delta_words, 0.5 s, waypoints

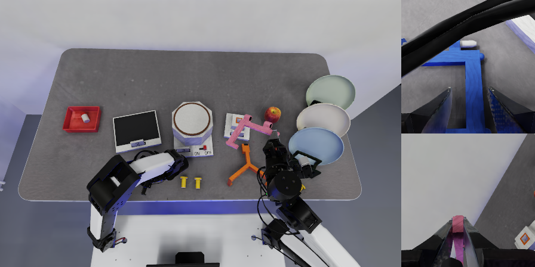R 242 625 280, 13 9 99, 46 88 -14, 10. L -216 922 241, -73 66 16, 23 2 97, 37. Camera 942, 3 91 41, 100 -3 0

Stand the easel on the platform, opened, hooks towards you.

R right 0 tipaway 0 close 10 L left 8 down 10 away 6 tipaway 1 cw 1 tipright 1 open 1
